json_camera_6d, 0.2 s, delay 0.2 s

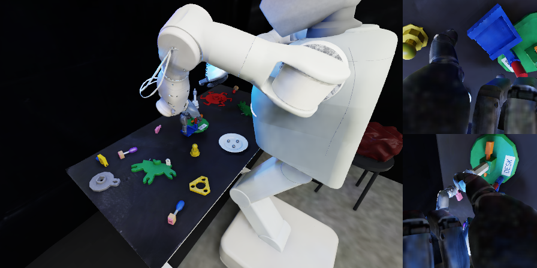R 21 -247 936, -40 22 89, 92 15 37, 19, tips -45 -80 199, -43 -106 199, -26 -75 100, -5 -78 93, 13 -85 83. L -60 -39 926, -17 64 75, 57 -56 60, 85, tips -55 50 198, -57 149 199, -25 77 99, -4 79 94, 15 84 84. Camera 622, 0 -79 -62
{"right": {"position": [0.021, -0.247, 0.936], "rotation": [0.053, -0.965, 0.256, 0.917, 0.149, 0.370], "gripper": 0.019, "thumb": [-0.045, -0.080, 0.199], "index": [-0.043, -0.106, 0.199], "middle": [-0.026, -0.075, 0.100], "ring": [-0.005, -0.078, 0.093], "little": [0.013, -0.085, 0.083]}, "left": {"position": [-0.060, -0.039, 0.926], "rotation": [-0.801, -0.533, 0.273, 0.575, -0.558, 0.598], "gripper": 0.085, "thumb": [-0.055, 0.050, 0.198], "index": [-0.057, 0.149, 0.199], "middle": [-0.025, 0.077, 0.099], "ring": [-0.004, 0.079, 0.094], "little": [0.015, 0.084, 0.084]}}

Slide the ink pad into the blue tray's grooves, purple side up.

{"right": {"position": [0.021, -0.247, 0.936], "rotation": [0.053, -0.965, 0.256, 0.917, 0.149, 0.371], "gripper": 0.022, "thumb": [-0.045, -0.080, 0.199], "index": [-0.042, -0.106, 0.198], "middle": [-0.026, -0.076, 0.100], "ring": [-0.005, -0.078, 0.093], "little": [0.013, -0.085, 0.083]}, "left": {"position": [-0.060, -0.037, 0.932], "rotation": [-0.775, -0.556, 0.300, 0.611, -0.537, 0.582], "gripper": 0.088, "thumb": [-0.055, 0.050, 0.198], "index": [-0.057, 0.149, 0.199], "middle": [-0.025, 0.077, 0.099], "ring": [-0.004, 0.079, 0.094], "little": [0.015, 0.084, 0.084]}}
